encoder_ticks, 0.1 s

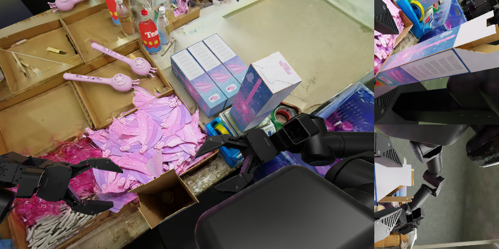R joints 42 -69 3 -150 -47 -22 34, 184 -6 367, 4 97 22, 100 -4 0, 72. L joints 51 115 22 -98 58 -52 -77, 264 209 239, -48 -71 -51, -71 66 -24, 85. Camera 156 53 780, 32 -17 -93, -46 -89 0
2531,1260,2078,343,1515,1794,2429,72,2632,3359,2303,938,2709,1453,1168,85

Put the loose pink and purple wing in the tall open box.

2519,1271,2103,365,1535,1797,2440,72,2679,3446,2356,1007,2714,1405,1134,86
